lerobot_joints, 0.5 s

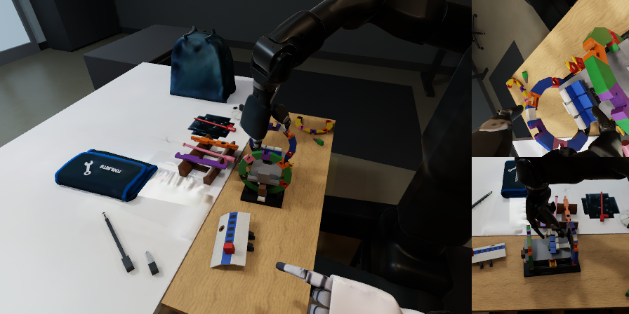R joints -110 -4 114 39 34 2 58, 423 30 158, -35 -58 -74, 46 59 -67, 76, tips 8 75 178, 8 170 188, -6 89 119, -24 94 123, -44 99 121. L joints 24 69 -25 -36 6 21 62, 299 365 148, 79 -36 -49, 60 39 69, 79, tips -15 82 177, -13 180 178, 3 103 116, 23 104 115, 41 111 118. Camera 312 608 570, 28 -72 -63, -93 -36 0
{"right_j1.pos": -110.2, "right_j2.pos": -3.5, "right_j3.pos": 113.6, "right_j4.pos": 39.1, "right_j5.pos": 33.8, "right_j6.pos": 2.0, "right_j7.pos": 57.6, "right_grip.pos": 93, "right_thumb_x.pos": 8.0, "right_thumb_y.pos": 75.1, "right_thumb_z.pos": 178.4, "right_index_x.pos": 8.3, "right_index_y.pos": 170.1, "right_index_z.pos": 187.9, "right_middle_x.pos": -5.8, "right_middle_y.pos": 89.1, "right_middle_z.pos": 118.7, "right_ring_x.pos": -24.1, "right_ring_y.pos": 94.1, "right_ring_z.pos": 123.4, "right_little_x.pos": -43.8, "right_little_y.pos": 98.6, "right_little_z.pos": 121.4, "left_j1.pos": 24.4, "left_j2.pos": 69.2, "left_j3.pos": -25.1, "left_j4.pos": -35.9, "left_j5.pos": 5.9, "left_j6.pos": 20.9, "left_j7.pos": 62.2, "left_grip.pos": 89, "left_thumb_x.pos": -14.5, "left_thumb_y.pos": 82.0, "left_thumb_z.pos": 176.7, "left_index_x.pos": -13.3, "left_index_y.pos": 179.6, "left_index_z.pos": 177.6, "left_middle_x.pos": 3.4, "left_middle_y.pos": 103.4, "left_middle_z.pos": 116.2, "left_ring_x.pos": 22.6, "left_ring_y.pos": 103.8, "left_ring_z.pos": 115.3, "left_little_x.pos": 40.6, "left_little_y.pos": 111.5, "left_little_z.pos": 117.8}

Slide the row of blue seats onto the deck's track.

{"right_j1.pos": -110.1, "right_j2.pos": -3.9, "right_j3.pos": 115.0, "right_j4.pos": 36.1, "right_j5.pos": 34.0, "right_j6.pos": 3.3, "right_j7.pos": 54.9, "right_grip.pos": 98, "right_thumb_x.pos": 8.0, "right_thumb_y.pos": 75.5, "right_thumb_z.pos": 178.4, "right_index_x.pos": 8.3, "right_index_y.pos": 169.6, "right_index_z.pos": 188.0, "right_middle_x.pos": -5.8, "right_middle_y.pos": 89.2, "right_middle_z.pos": 118.7, "right_ring_x.pos": -24.1, "right_ring_y.pos": 94.1, "right_ring_z.pos": 123.3, "right_little_x.pos": -43.8, "right_little_y.pos": 98.6, "right_little_z.pos": 121.4, "left_j1.pos": 24.4, "left_j2.pos": 69.2, "left_j3.pos": -25.1, "left_j4.pos": -35.9, "left_j5.pos": 5.9, "left_j6.pos": 20.9, "left_j7.pos": 62.2, "left_grip.pos": 93, "left_thumb_x.pos": -14.5, "left_thumb_y.pos": 82.6, "left_thumb_z.pos": 176.8, "left_index_x.pos": -13.2, "left_index_y.pos": 179.0, "left_index_z.pos": 177.8, "left_middle_x.pos": 3.4, "left_middle_y.pos": 103.4, "left_middle_z.pos": 116.2, "left_ring_x.pos": 22.6, "left_ring_y.pos": 103.8, "left_ring_z.pos": 115.3, "left_little_x.pos": 40.6, "left_little_y.pos": 111.5, "left_little_z.pos": 117.8}
